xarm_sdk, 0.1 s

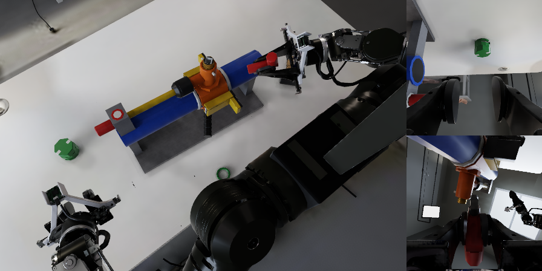R 253 -141 270, 44 89 -9, -88 41 -23, 20. L 229 367 221, 71 -4 -71, 6 100 0, 38. Camera -6 206 852, 30 -21 -93, -58 -82 0
right.set_servo_cartesian([252.6, -140.9, 270.4, -111.1, 75.6, -46.5])
right.set_gripper_position(201)
left.set_servo_cartesian([229.0, 366.6, 221.4, 179.9, 45.1, 176.3])
left.set_gripper_position(385)

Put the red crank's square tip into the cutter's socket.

right.set_servo_cartesian([282.8, -94.4, 318.5, -53.5, 79.3, 1.4])
right.set_gripper_position(55)
left.set_servo_cartesian([229.0, 366.6, 221.4, 179.8, 45.2, 176.1])
left.set_gripper_position(397)
